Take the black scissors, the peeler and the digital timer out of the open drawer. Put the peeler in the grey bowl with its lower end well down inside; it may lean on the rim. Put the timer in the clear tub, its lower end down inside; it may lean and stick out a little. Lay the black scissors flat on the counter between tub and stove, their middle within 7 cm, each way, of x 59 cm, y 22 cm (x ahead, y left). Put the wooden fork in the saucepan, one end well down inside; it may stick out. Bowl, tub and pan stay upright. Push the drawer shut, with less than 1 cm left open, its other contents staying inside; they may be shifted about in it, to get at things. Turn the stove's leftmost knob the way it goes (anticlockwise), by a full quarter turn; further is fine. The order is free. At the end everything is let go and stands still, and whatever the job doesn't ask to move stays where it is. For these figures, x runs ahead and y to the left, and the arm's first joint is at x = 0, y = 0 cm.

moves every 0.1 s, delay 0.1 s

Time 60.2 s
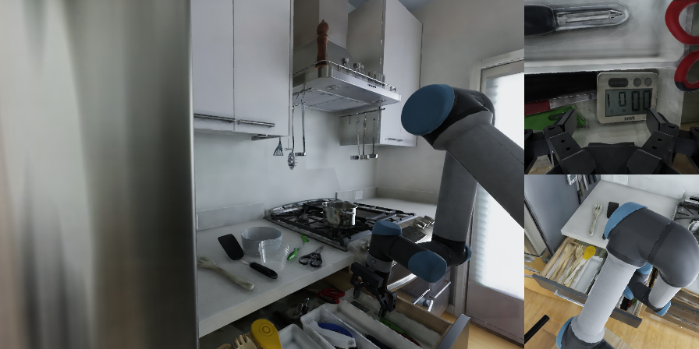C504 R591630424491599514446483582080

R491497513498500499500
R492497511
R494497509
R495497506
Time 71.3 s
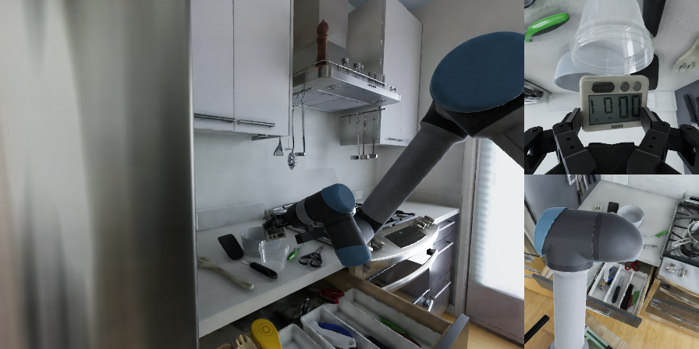C504 R511563432450547573418500443067

R498546508
R499526505
R500513503
R501506502
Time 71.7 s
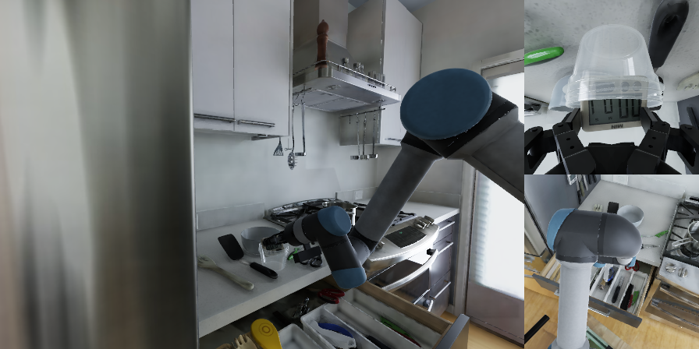C504 R510576434450547572418500443067

R501502502
hold
hold
hold
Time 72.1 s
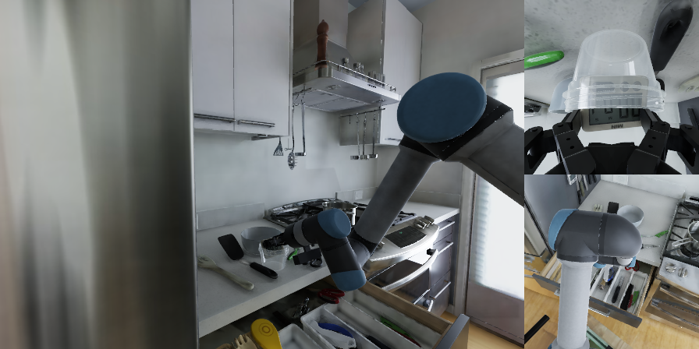C504 R510577435450547573418500443067

R500500500500500500514
R500500500500500500508
R500499499500500500508
R500499499500500500508
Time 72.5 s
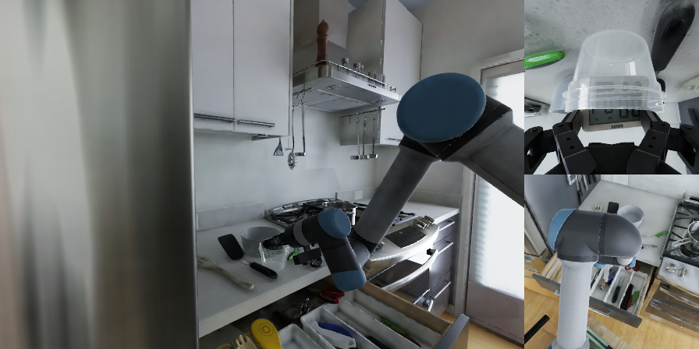C504 R510577435450547573418500443069

R500494498
R501488497
R502482496
R503478495
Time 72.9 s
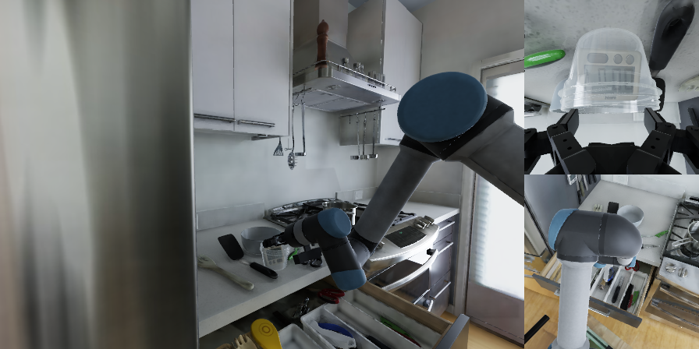C504 R510576435450547573418500443075

R503475494
R503474494
R503474493
R503475493
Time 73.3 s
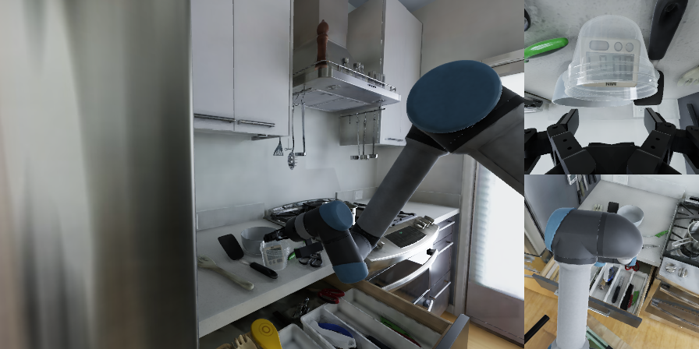C504 R511571434450547573418500443075

R503475493500500500460
R503475493500500500460
R502477493500500500460
R501482495
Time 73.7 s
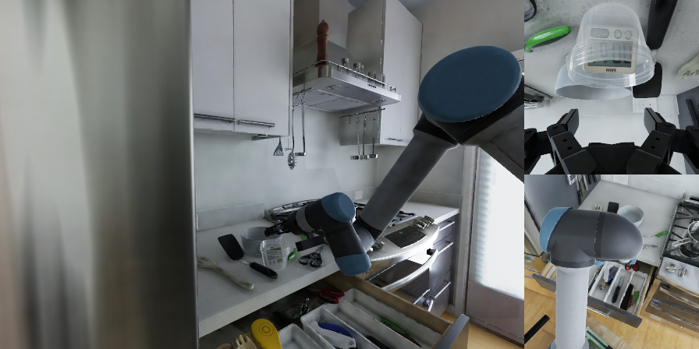C504 R512567433450547573418500443075

R501488496500500500468
R500492497500499500482
R500495497
R500496497
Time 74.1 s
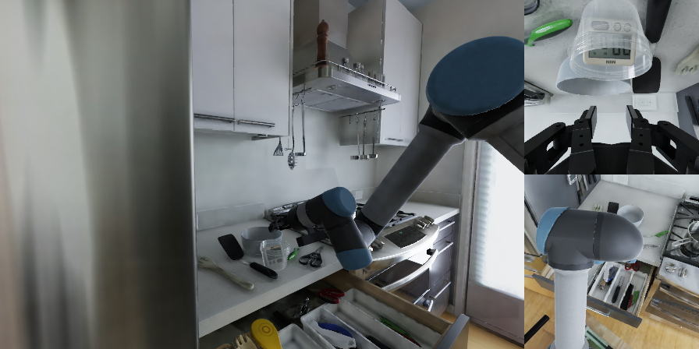C504 R512563432450547573418500443034

R500497498
R500498498
hold
hold
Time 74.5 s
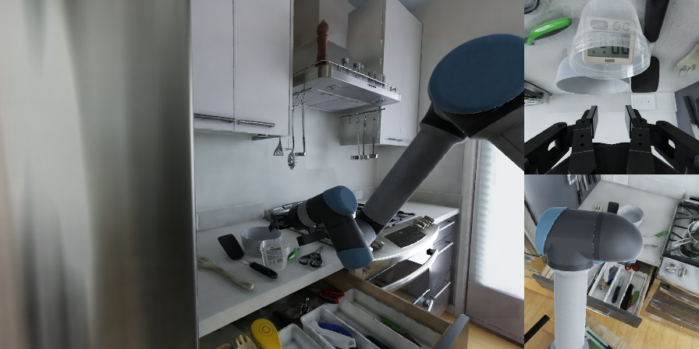C504 R512562432449547572418500443033

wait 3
R501501500499500499500
R505502500497500497500
R512504500494500494500
R521507498491500491500
R532510496487500487500
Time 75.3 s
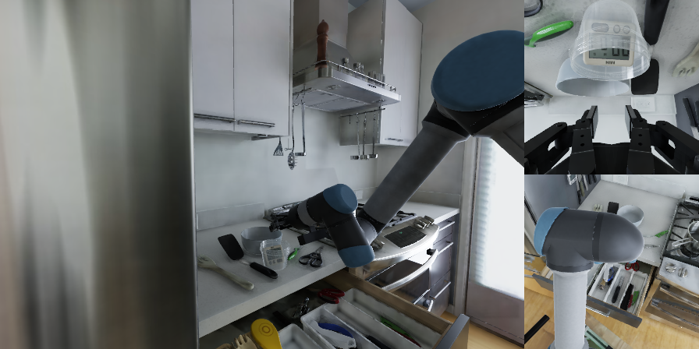C504 R513563431450550571418501442033

R542514492483500484500
R553517486479501482500
R562520479476501480500
R571522470474501479500
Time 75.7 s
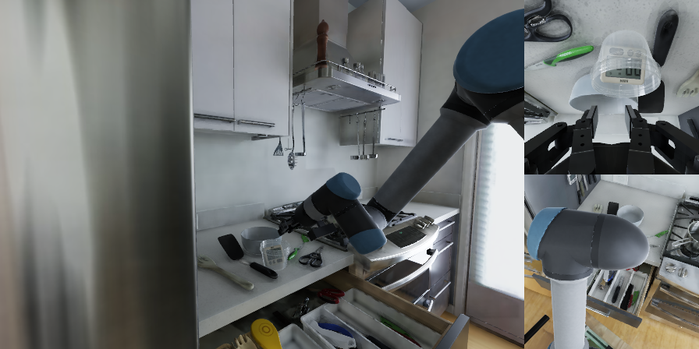C504 R522566429457564564419503442033

R578523461472501479500
R582523453471501479500
R584522446470501480500
R583520440470502482500
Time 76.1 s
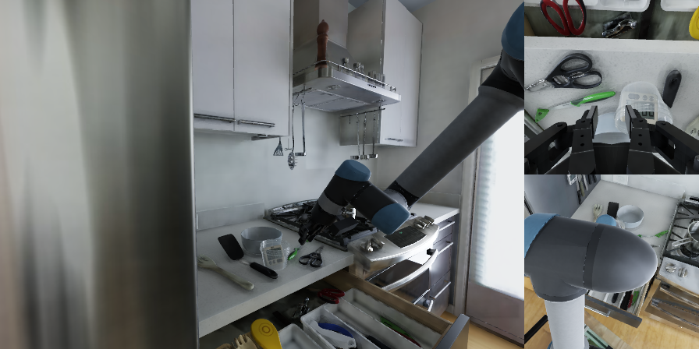C504 R537570422469581550419505442033

R580518438471502484500
R573516438473502486500
R564513443477502488500
R553510451481502490500
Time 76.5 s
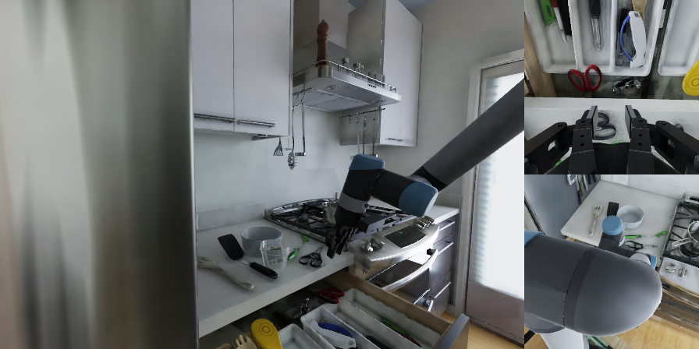C504 R558575406484595526419502442033

R539507464486502493500
R525504477491502495500
R515503487495501497500
R508501494497501499500
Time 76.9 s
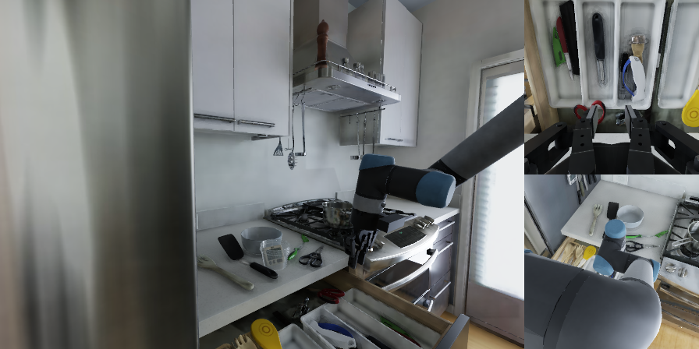C504 R568577397491599513418501442033

R504501498
R502501500
hold
R502511502499500499500
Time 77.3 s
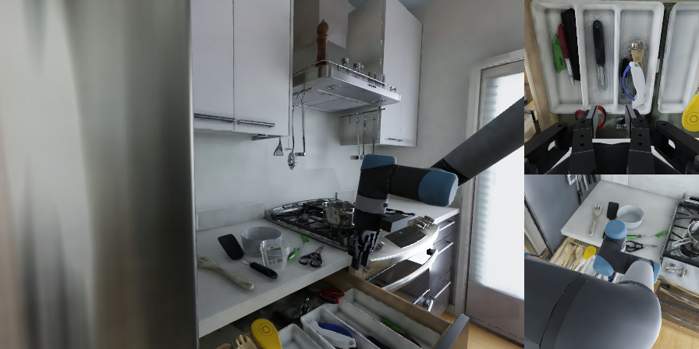C504 R570577395492599511418500443033

R507539503498499498500
R514575502495497496500
R524609496493495494500
R533629488491494493500
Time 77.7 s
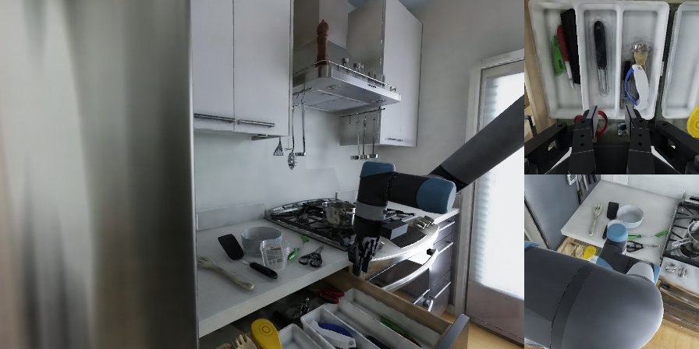C504 R571582396493599510418500443033

R529605487493495494500
R532597481493496495500
R527574481494497496500
R520552485496498497500
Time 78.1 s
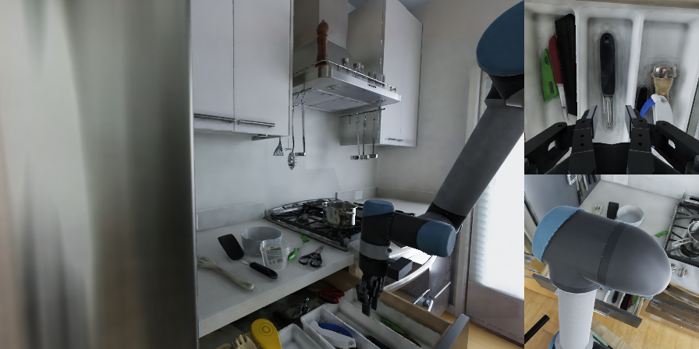C504 R578612393498600503421500439033

R513532490497498498500
R507518494
R503509497
R501505499
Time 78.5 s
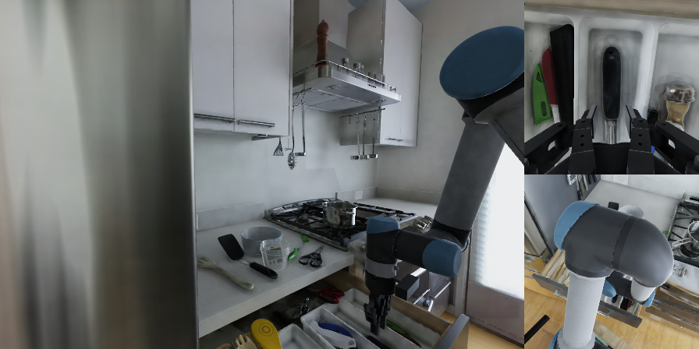C504 R582621391500600500422500438033

R501503500
R500502500
hold
hold
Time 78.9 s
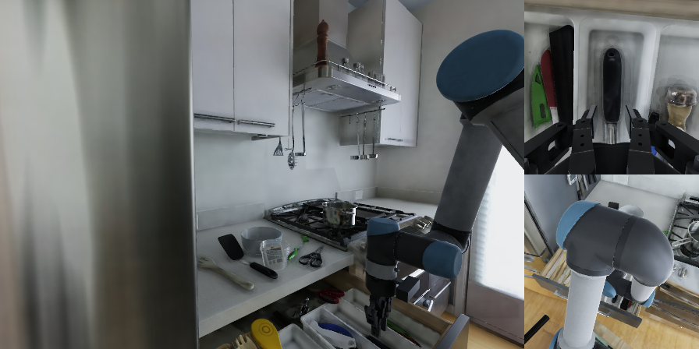C504 R582622390500600499422500437033

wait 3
R500503500501501500500
R500506500501502500500
R500509499
R500511498500503500500
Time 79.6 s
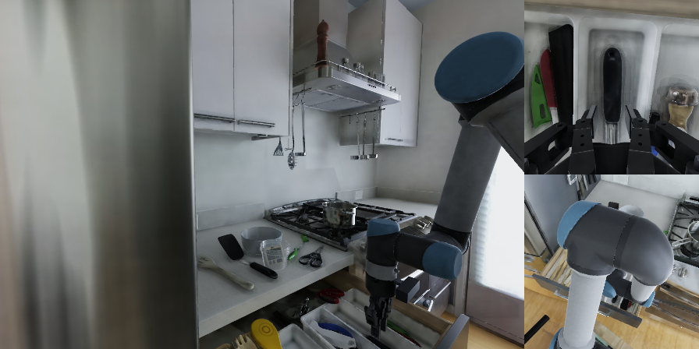C504 R582623390500600500422500438033

R501512497
R501512497
R501511497500502500500
R501510497
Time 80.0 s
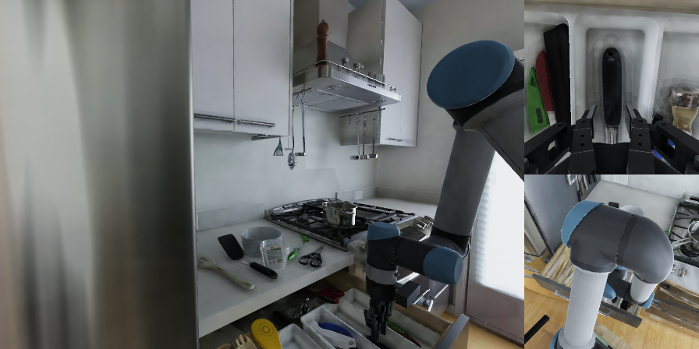C504 R583626390500600500421500439033

R500508498
R500507498
R500506498
R500506498
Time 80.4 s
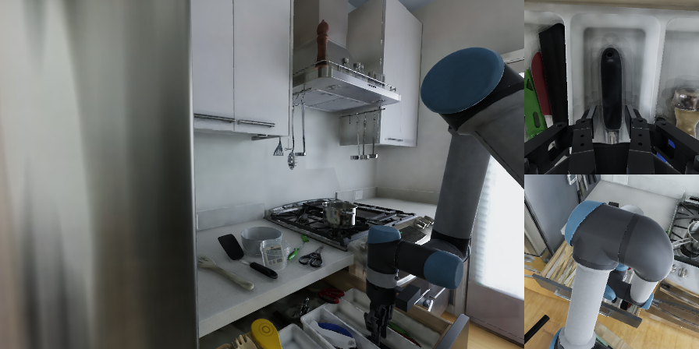C504 R583628390500600500420500440033

R500506499
R500506499
R500505499
R500504499
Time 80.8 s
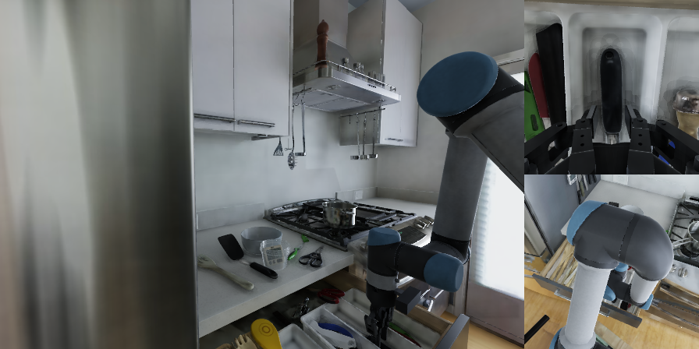C504 R583629390500600500420500440033

R500504499
R500504500
R500504500
R499504500
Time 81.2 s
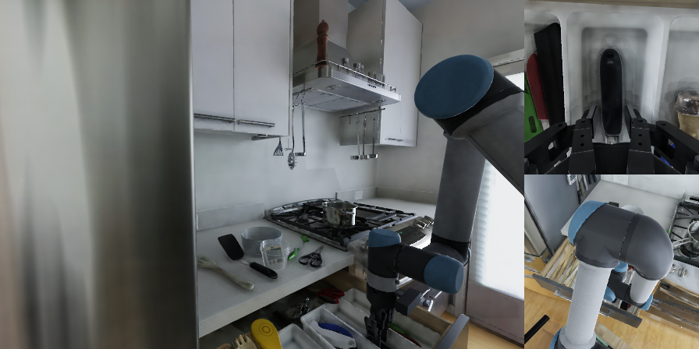C504 R583630390500600500420500440033

R499504500
R499504500
R500504500
R500504499
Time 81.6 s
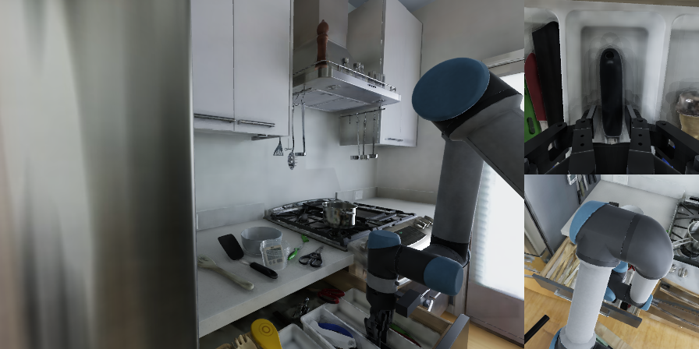C504 R583631390500600500420500440033

R500503499
R500502500
R500502500
hold
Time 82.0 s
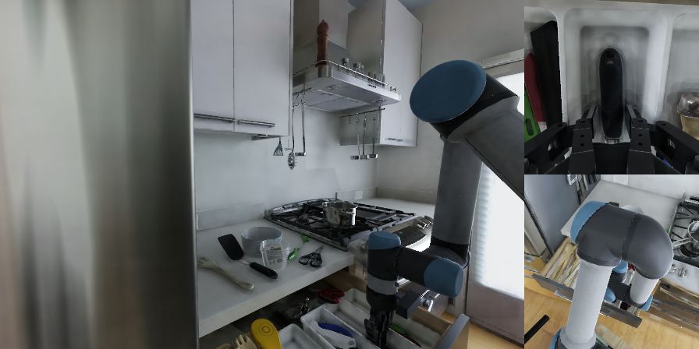C504 R583632390500600500420500440033

hold
hold
R499500500500500500467
R499499500500500500467
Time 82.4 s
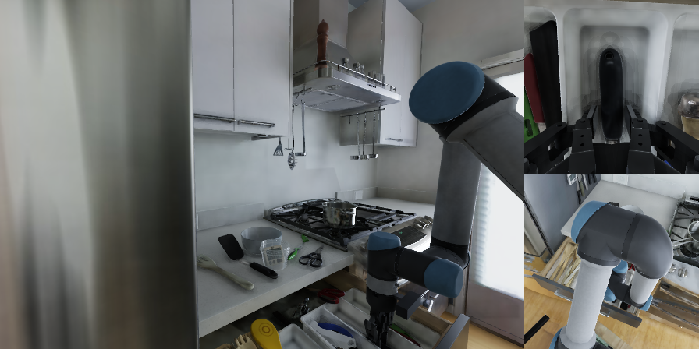C504 R583632390500600500420500440033

R499499500500500500467
hold
R500499499500501500474
R500499499500501500473
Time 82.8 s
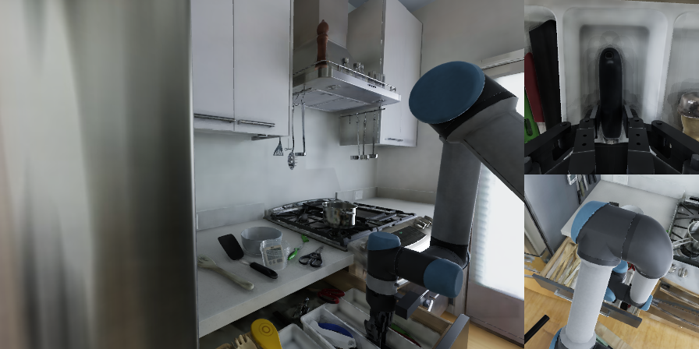C504 R583632390500600500420500440026

R500493499500500500473
R500487500
R500482500
R500478500
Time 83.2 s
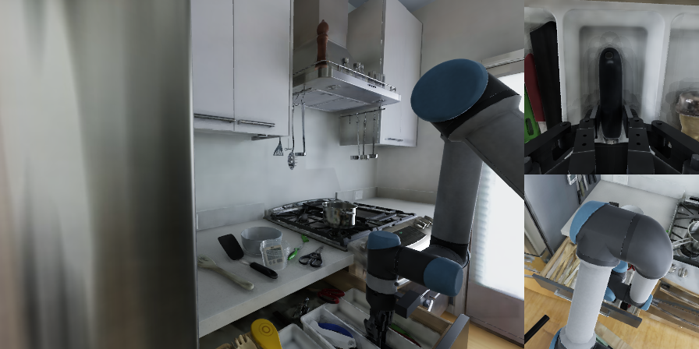C504 R583631390500600500420500441026

R501476500
R501475500
R501475500
R501478500
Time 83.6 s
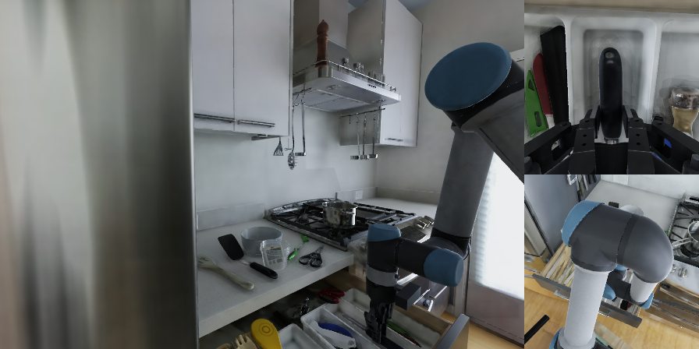C504 R583625390500600500420500440026

R501484500
R501490500
R501495500
R501497500
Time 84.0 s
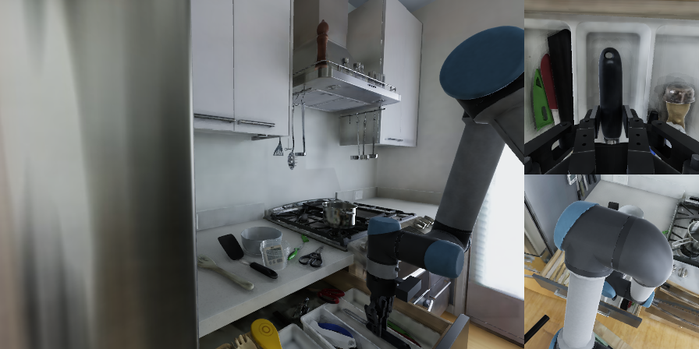C504 R583621390500600500420500440026

hold
hold
hold
hold
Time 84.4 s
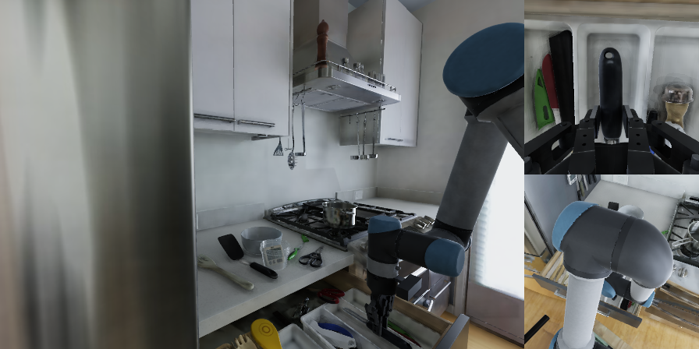C504 R583621390500600500420500440026

hold
R498495502
R495478508502501502490
R490454514504501503490
R487427520506502505490
R486403522508502506490
R488388519510503507490
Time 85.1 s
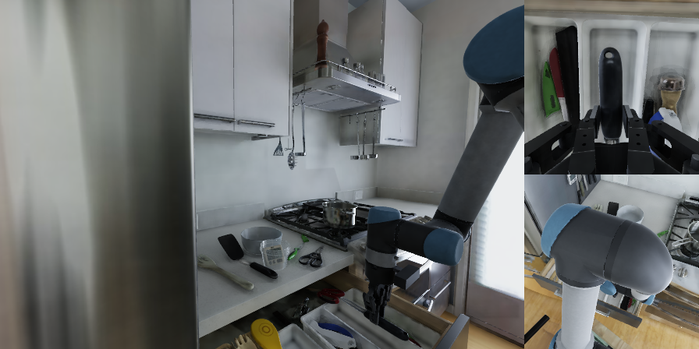C504 R581611392498600503419500441026

R492384513510502508490
R496393506509502507490
R499414501507502506490
R500442499505501504490
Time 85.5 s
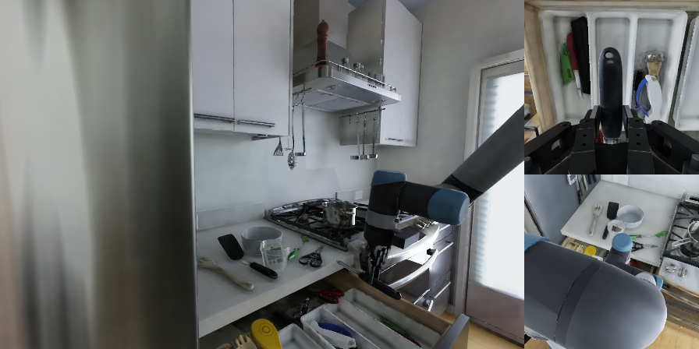C504 R579588396493599510419500442026

R500465499503501502490
R500481500
R499491500
R499495501
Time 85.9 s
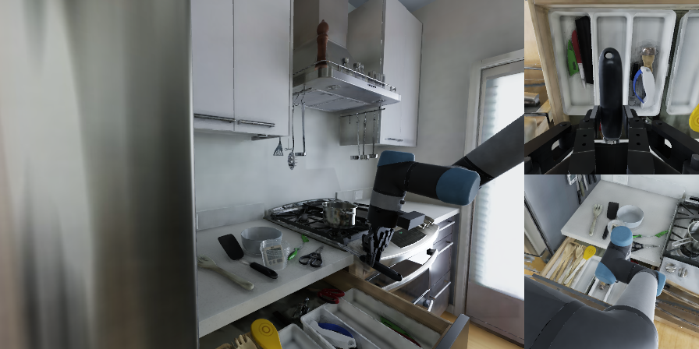C504 R579575396491599514418500443026

R499497501
R499498500
hold
hold
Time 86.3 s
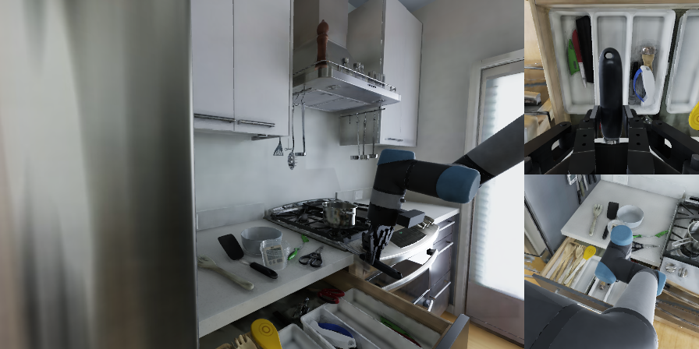C504 R579574396491599514418500443026

hold
R497499503
R490496512501500501490
R480491525
R467486541502500501490
R453481557503500502490
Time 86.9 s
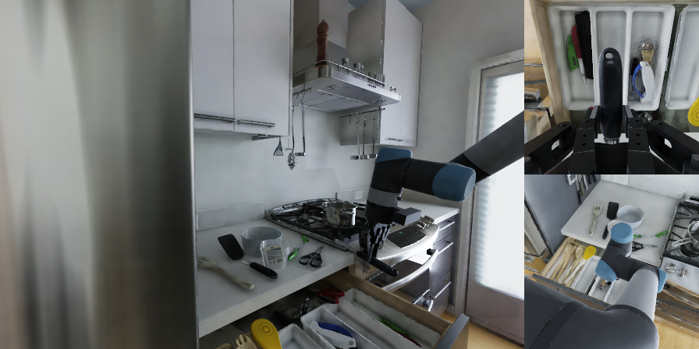C504 R578573397490598515418500443026

R439478572504500502490
R426476584505500503490
R416476592506500503490
R407479597506500504490
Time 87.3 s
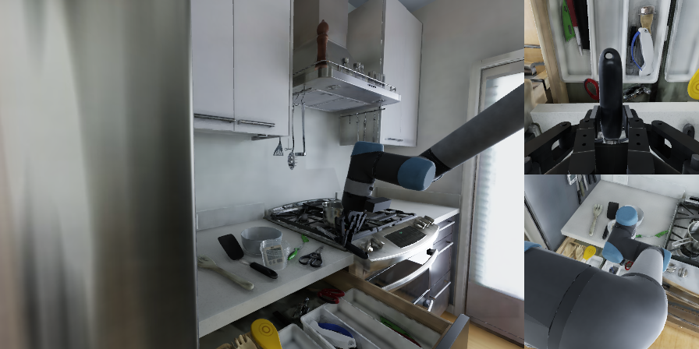C504 R563566414488598518418500443026

R427485575505500503490
R423489575505500503490
R420492574505500503490
R412495577505500504490
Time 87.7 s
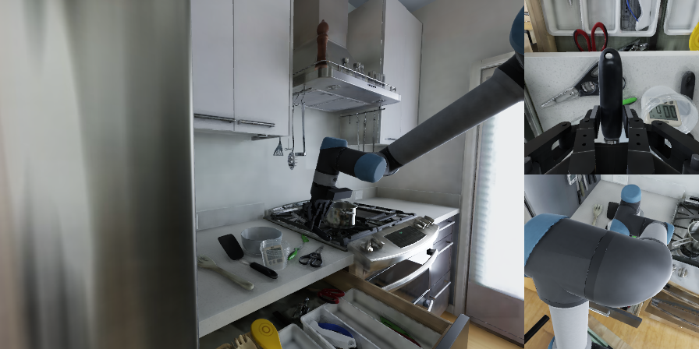C504 R543561435485596523418501443026

R408498578506500504490
R408502574506500504490
R413506566505500504490
R421509557505500504490
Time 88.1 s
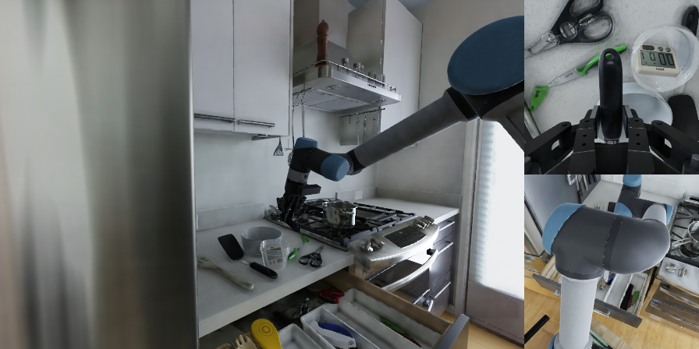C504 R522559453482594528418501443026

R432511546504500503490
R445511536503500503490
R461510525
R475509516
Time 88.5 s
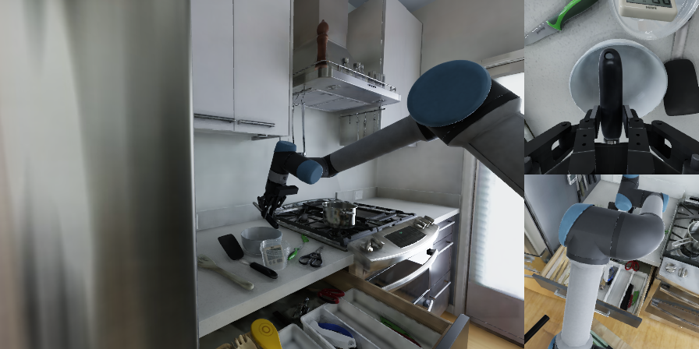C504 R504560465479592532418500443026

R486508509
R493507504
R497506502
R499506501
